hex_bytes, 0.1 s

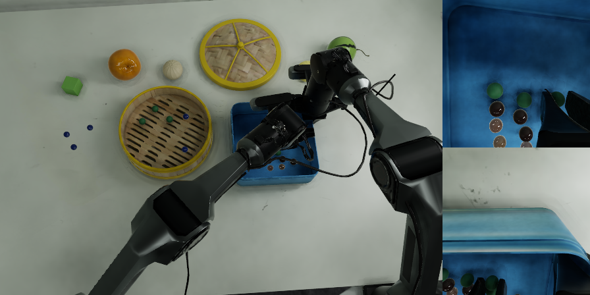R 205 830 381, 1 100 -8, 100 -1 5, 3. L 131 828 326, 10 97 23, 99 -13 9, 20. Camera 855, -1 94 35, 100 1 0

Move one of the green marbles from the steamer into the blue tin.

800800800800800800FFF8017FF7FC800800800B2A
